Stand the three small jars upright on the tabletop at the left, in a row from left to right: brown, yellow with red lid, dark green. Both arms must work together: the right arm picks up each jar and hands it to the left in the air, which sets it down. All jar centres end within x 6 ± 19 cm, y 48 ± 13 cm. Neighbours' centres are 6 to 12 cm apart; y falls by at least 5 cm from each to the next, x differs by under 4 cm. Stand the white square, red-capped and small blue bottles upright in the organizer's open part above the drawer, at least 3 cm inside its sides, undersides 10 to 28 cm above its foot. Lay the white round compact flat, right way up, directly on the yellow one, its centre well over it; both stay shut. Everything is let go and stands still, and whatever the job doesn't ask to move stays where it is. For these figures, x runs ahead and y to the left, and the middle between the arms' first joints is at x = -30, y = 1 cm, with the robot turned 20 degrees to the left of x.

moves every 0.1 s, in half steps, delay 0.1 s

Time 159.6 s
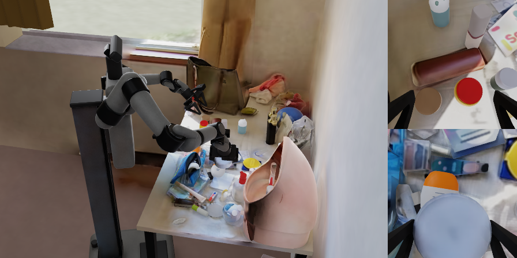C534 R530799624503591540600501491078e477713548 L508795726569567473464500407087e390751720

R525502524502510498490
R527504520500510498490
R529502520500508498490
R531500523500508498490
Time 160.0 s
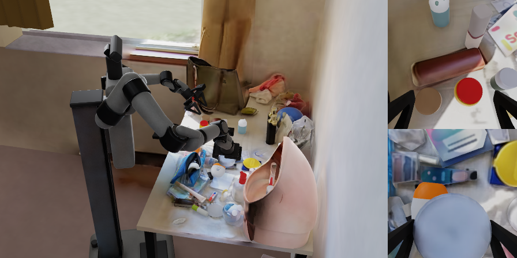C534 R534800627505591540599501486078e479715551 L508795726569567473464500407087e390751720

R529502522502510498490
R527502522502510498490e510526518
R526504518500508498490
R528504518500508498490
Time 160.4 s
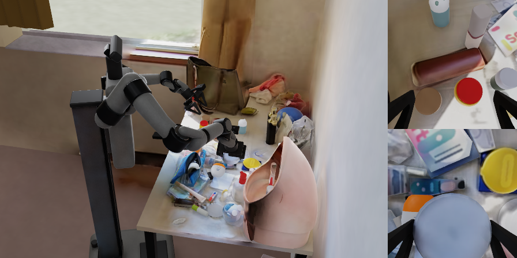C534 R539800631508591540598500479078e482718555 L508795726569567473464500407087e390751720

R530504519500508498490
R534502519500508498490
R530502517500508498490
R528502516500508498490
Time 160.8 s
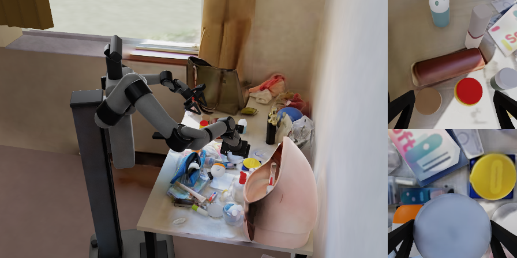C534 R544800634510591540597501474078e484721560 L508795726569567473464500407087e390751720

R530502517500508498490
R534502517501510496490
R534500517501510496490
R528502516500508498490
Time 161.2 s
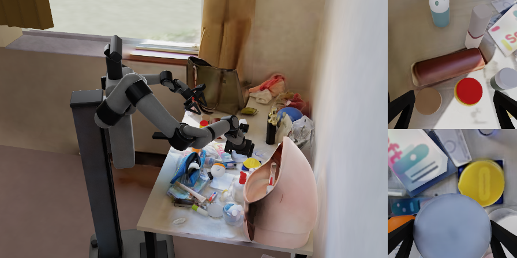C534 R549800636512591539595501469078e486723564 L508795726569567473464500407087e390751720

R528504516500508498490
R530504517500508498490
R530504519500508498490
R530504519500508498490
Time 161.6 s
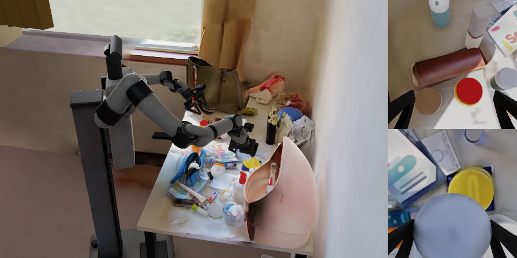C534 R554801639515591538593500464078e487724569 L508795726569567473464500407087e390751720

R528502518500508498490
R524508516500506500490
R524516516500506500490
R524518516
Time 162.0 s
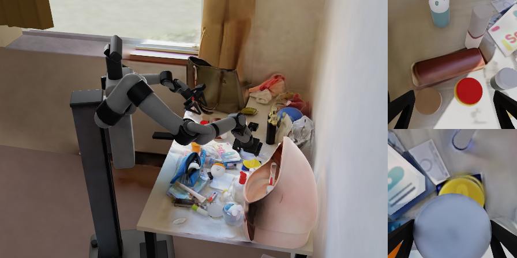C534 R560802641517592536591499459078e489725576 L508795726569567473464500407087e390751720

R521516519502504498490
R517514521
R514520516
R508526511
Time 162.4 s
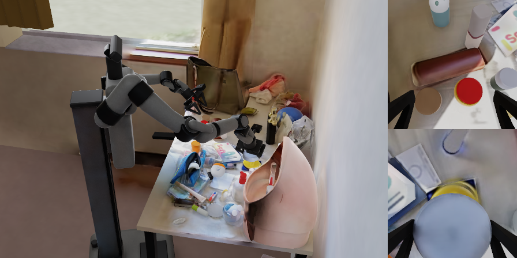C534 R564806643518592536590499456078e490726582 L508795726569567473464500407087e390751720

R507530509
R507532509
R504524511
R503522510
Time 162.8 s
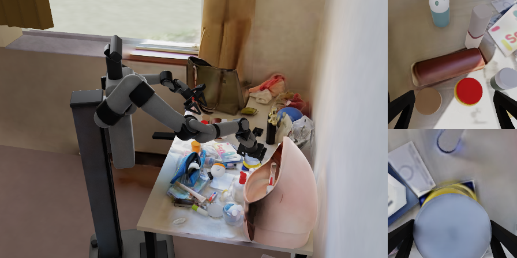C534 R566811643518592536590499456078e490728586 L508795726569567473464500407087e390751720

R501524508
R499518506
R497510506
R501500506502500500514
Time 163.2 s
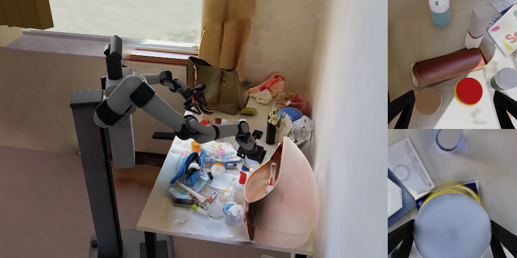C534 R565815644518592536590500456078e490729588 L508795726569567473464500407087e390751720

R503498505502500500513
R502498502502500498511
hold
R500486500
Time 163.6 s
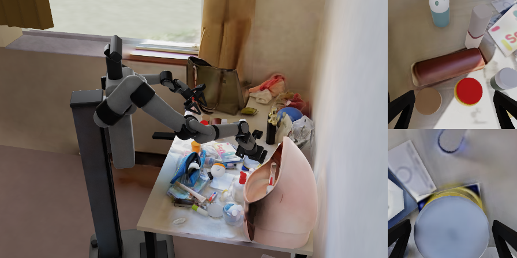C534 R565814645518591537590500457089e490729588 L508795726569567473464500407087e390751720

R499478492
R498474488
R504480488
R504480486
